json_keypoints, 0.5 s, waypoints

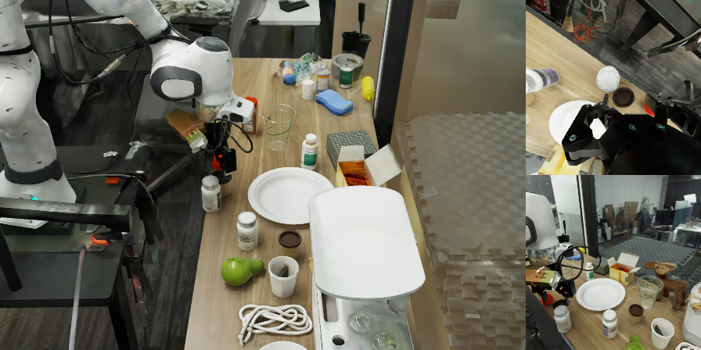R 431 48 69, -1 0 -100, -57 82 1, 76. Camera 582 -1122 973, -3 79 -61, 100 4 0
{"arm": {"points": [432.7, 47.9, 189.3, 458.2, 8.8, 68.8, 403.9, 88.0, 69.8]}}

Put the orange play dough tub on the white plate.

{"arm": {"points": [438.2, 44.6, 191.1, 465.9, 5.6, 71.0, 410.3, 84.1, 71.2]}}
